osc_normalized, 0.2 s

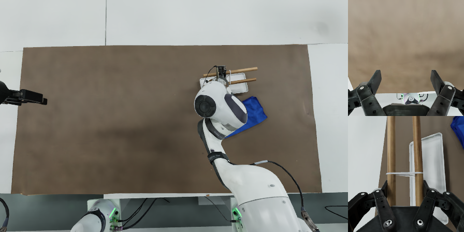R 690 -236 133, 51 -42 -76, -85 -10 -52, 66. L 553 479 322, -4 -5 -100, 0 -100 5, 89. Camera 448 -3 870, 9 0 -100, -2 -100 -1

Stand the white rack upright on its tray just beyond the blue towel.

[0.005, -0.055, -0.002, 0.000, 0.000, 0.000, 0.43, 0.000, 0.000, 0.000, 0.000, 0.000, 0.000, -1.00]
